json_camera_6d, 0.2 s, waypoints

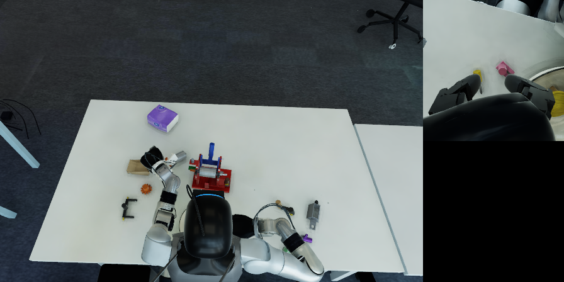R 99 355 972, -3 54 84, -98 16 -13, 33, tips -15 64 130, -16 105 127, -50 43 60. L -217 83 1111, 8 22 97, -51 -83 23, 38, tips 9 58 125, 10 104 132, 45 40 55. Camera 1053, 3 -56 -83
{"right": {"position": [0.099, 0.355, 0.972], "rotation": [0.208, 0.824, -0.527, -0.978, 0.161, -0.135], "gripper": 0.033, "thumb": [-0.015, 0.064, 0.130], "index": [-0.016, 0.105, 0.127], "middle": [-0.050, 0.043, 0.060]}, "left": {"position": [-0.217, 0.083, 1.111], "rotation": [-0.854, 0.518, -0.048, -0.514, -0.827, 0.227], "gripper": 0.038, "thumb": [0.009, 0.058, 0.125], "index": [0.010, 0.104, 0.132], "middle": [0.045, 0.040, 0.055]}}

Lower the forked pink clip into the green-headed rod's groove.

{"right": {"position": [0.088, 0.367, 0.979], "rotation": [0.200, 0.811, -0.549, -0.979, 0.146, -0.142], "gripper": 0.030, "thumb": [-0.015, 0.063, 0.130], "index": [-0.016, 0.105, 0.127], "middle": [-0.050, 0.043, 0.060]}, "left": {"position": [-0.217, 0.083, 1.111], "rotation": [-0.854, 0.518, -0.047, -0.514, -0.827, 0.228], "gripper": 0.045, "thumb": [0.009, 0.059, 0.125], "index": [0.010, 0.103, 0.132], "middle": [0.045, 0.040, 0.055]}}
